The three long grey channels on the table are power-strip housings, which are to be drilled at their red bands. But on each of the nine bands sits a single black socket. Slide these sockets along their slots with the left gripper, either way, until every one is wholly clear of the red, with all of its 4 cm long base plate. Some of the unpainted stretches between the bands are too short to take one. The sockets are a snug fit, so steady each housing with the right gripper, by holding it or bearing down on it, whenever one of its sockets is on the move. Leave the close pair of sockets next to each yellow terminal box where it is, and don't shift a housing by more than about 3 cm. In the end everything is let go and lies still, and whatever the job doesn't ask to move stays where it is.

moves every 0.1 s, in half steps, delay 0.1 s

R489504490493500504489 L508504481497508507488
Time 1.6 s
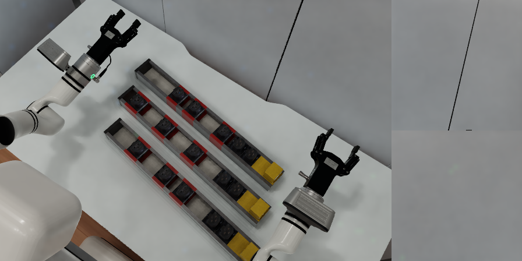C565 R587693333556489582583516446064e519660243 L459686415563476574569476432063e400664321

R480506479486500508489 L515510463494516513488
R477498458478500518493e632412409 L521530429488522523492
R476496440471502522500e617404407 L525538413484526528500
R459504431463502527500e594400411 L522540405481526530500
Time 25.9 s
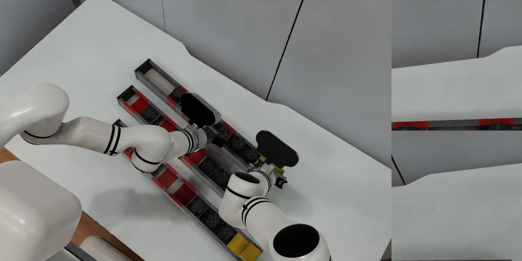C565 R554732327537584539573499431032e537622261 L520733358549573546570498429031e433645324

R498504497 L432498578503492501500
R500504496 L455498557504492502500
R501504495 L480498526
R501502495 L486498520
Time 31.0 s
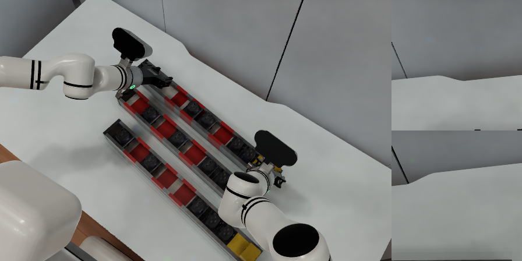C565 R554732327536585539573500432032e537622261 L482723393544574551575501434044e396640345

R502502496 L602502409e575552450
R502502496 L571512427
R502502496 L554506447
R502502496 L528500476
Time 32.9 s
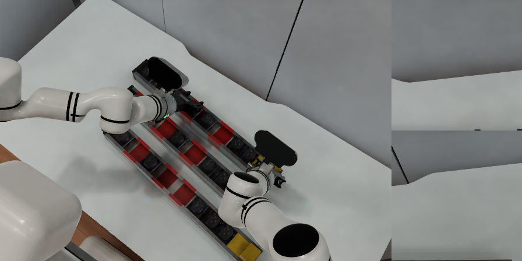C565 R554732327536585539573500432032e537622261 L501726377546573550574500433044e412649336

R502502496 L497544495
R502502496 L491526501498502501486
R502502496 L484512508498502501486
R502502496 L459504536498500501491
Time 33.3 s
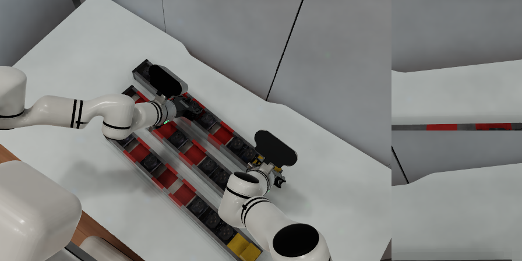C565 R554732327536585539573500432032e537622261 L500732376546574549573500432036e412651334

R502502496 L436504557
R502502496 L413504580502496503500
R502502496 L409504582503494505500e436496517
R502502496 L410504579502494503500e438496514
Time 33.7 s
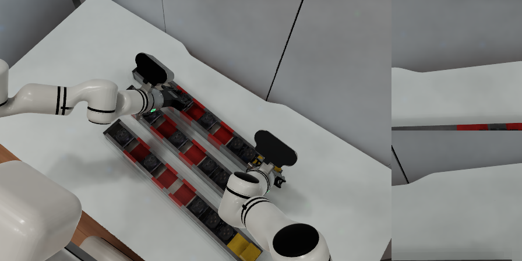C565 R554732327536585539573500432032e537622261 L491732385548574548572499430031e403649338

R504502495 L411506574
R504502495 L432506557
R504502495 L453504538502496503500
R504502495 L474504518
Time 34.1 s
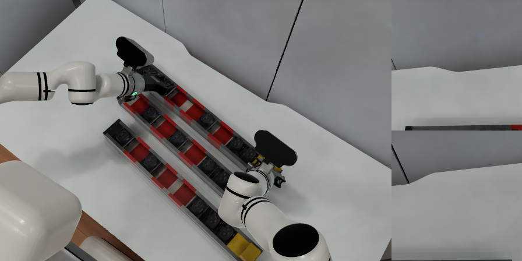C565 R554732327536585539574500432032e537622261 L480732395547574549573498432031e395648340

R504502495 L479504515
R504502495 L486482508500498504513
R504502495 L492460502500498504513
R504502495500502500507 L490448494502500503509e474490506
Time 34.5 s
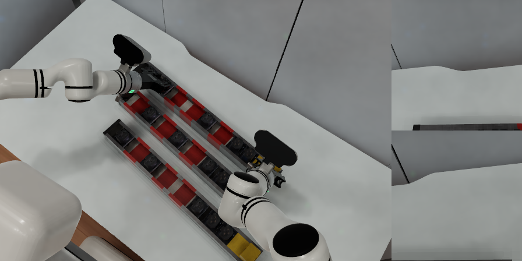C565 R554732327536585539574500432032e537622261 L478730396546574549573499432039e393646341

R504502495 L483450487e464496503
R504480495500502500518 L439460453501498502520
R504458495500502500518 L408458424501498502520
R501436502502500499513 L414476437499498503513
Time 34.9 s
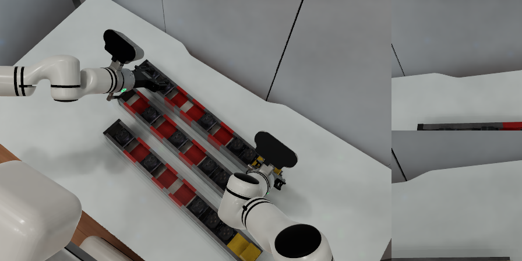C565 R553731325536585538573499431041e537620261 L474719388547573549572499431056e385645341

R494428506 L436492466e442512474
R476432484504500500514 L467500485e474514480
R461434465504500500514 L483506491
R465456469502498499509 L495504499
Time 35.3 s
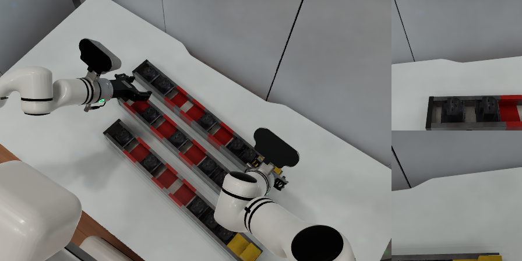C565 R550719321536585538572499431057e540611259 L464716381546574549573500432062e373646338

R478470487 L496502500
R491484501 L496504500
R494490510 L496502500
R500492512 L496502500
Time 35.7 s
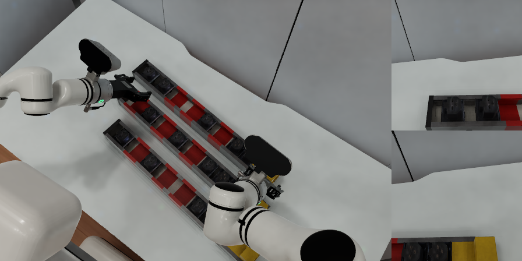C565 R546716316537585537573499431062e541608257 L464716381546574549573500432062e373647337

R498492513 L497502499
R497492511
R497492511
R500494507
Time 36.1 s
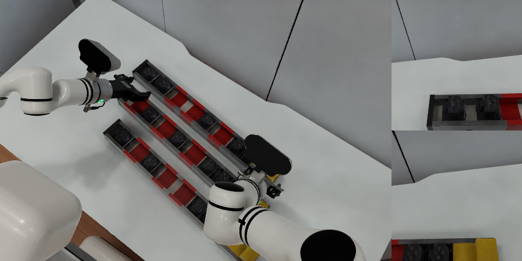C565 R546715317537585538573499431062e541608257 L464716381546574549573500432062e373646337

R499496505
R498498504
hold
hold
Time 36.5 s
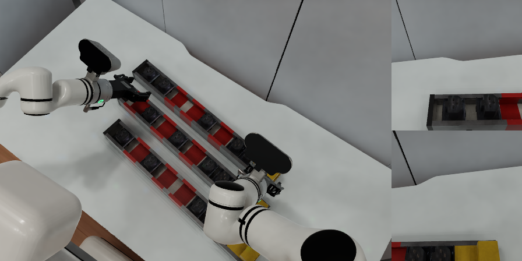C565 R546714318537585538573500431062e541607257 L464716381546574549573500432062e373646337

hold
hold
hold
hold
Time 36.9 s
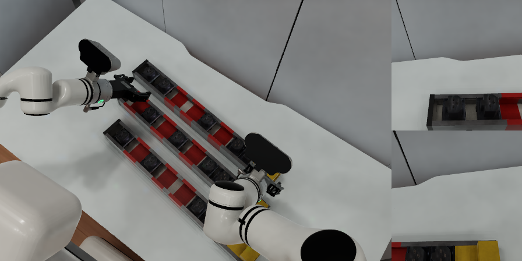C565 R546714318537585539573500431062e541607257 L464716381546574549573500432062e373646337

hold
hold
hold
hold
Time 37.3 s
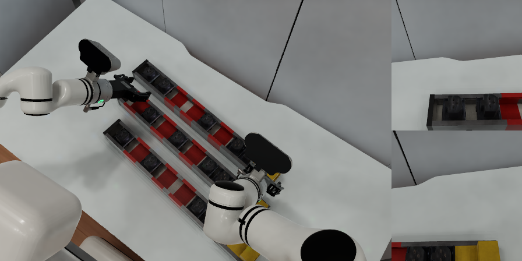C565 R546714318537585539573500431062e541607257 L464716381546574549573500432063e373646337

hold
hold
hold
hold
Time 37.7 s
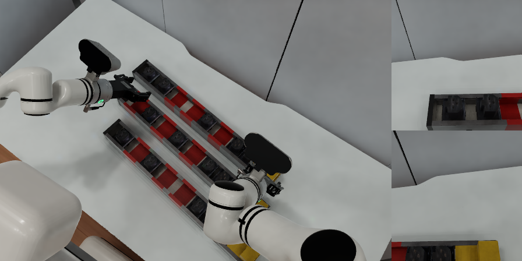C565 R546714318537585539573500431062e541607257 L464716381546574549573500432063e373647337

done
